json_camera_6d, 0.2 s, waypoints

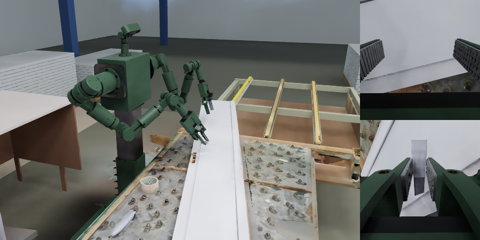R 146 122 1936, 52 66 54, -60 73 -31, 18. L 210 -54 2283, 29 94 21, -35 30 -89, 85. Camera 915, 0 -94 -34
{"right": {"position": [0.146, 0.122, 1.936], "rotation": [0.601, 0.159, -0.783, -0.603, 0.733, -0.314], "gripper": 0.018}, "left": {"position": [0.210, -0.054, 2.283], "rotation": [0.892, -0.184, -0.413, -0.348, 0.303, -0.887], "gripper": 0.085}}

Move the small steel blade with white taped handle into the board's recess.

{"right": {"position": [0.179, 0.131, 1.984], "rotation": [0.400, 0.501, -0.768, -0.853, 0.511, -0.111], "gripper": 0.015}, "left": {"position": [0.210, -0.054, 2.283], "rotation": [0.892, -0.184, -0.413, -0.348, 0.303, -0.887], "gripper": 0.085}}
